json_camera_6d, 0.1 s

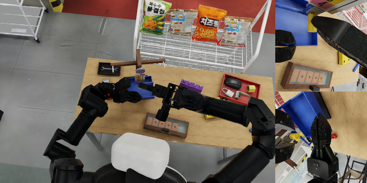R 21 -30 1242, -65 -23 72, -69 -22 -69, 31. L 13 37 1312, 73 18 65, 12 92 -38, 6. Camera 1328, 2 -39 -92
{"right": {"position": [0.021, -0.030, 1.242], "rotation": [-0.313, 0.950, 0.016, -0.689, -0.216, -0.691], "gripper": 0.031}, "left": {"position": [0.013, 0.037, 1.312], "rotation": [0.668, -0.359, -0.652, 0.117, 0.916, -0.384], "gripper": 0.006}}

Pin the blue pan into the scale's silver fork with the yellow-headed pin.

{"right": {"position": [0.041, -0.023, 1.219], "rotation": [-0.315, 0.949, 0.020, -0.692, -0.216, -0.689], "gripper": 0.034}, "left": {"position": [0.004, 0.036, 1.305], "rotation": [0.668, -0.359, -0.652, 0.115, 0.915, -0.386], "gripper": 0.026}}
